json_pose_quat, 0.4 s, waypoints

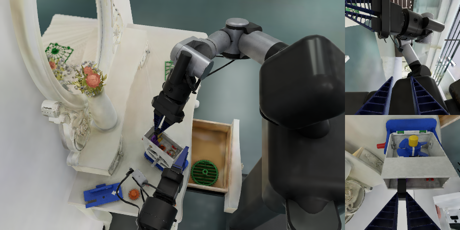R 391 -94 239, 28 40 -87, -85 53 -4, 16. L 287 28 375, -22 -98 0, 0 0 100, 36. Camera 280 334 1124, 7 -49 -87, -99 -14 0
{"right": {"position": [0.391, -0.094, 0.239], "rotation": [0.228, -0.475, 0.843, 0.106], "gripper": 0.016}, "left": {"position": [0.287, 0.028, 0.375], "rotation": [0.703, 0.703, -0.075, -0.078], "gripper": 0.036}}

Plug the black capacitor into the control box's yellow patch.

{"right": {"position": [0.391, -0.095, 0.215], "rotation": [0.225, -0.475, 0.844, 0.107], "gripper": 0.000}, "left": {"rotation": [0.702, 0.703, -0.075, -0.079]}}
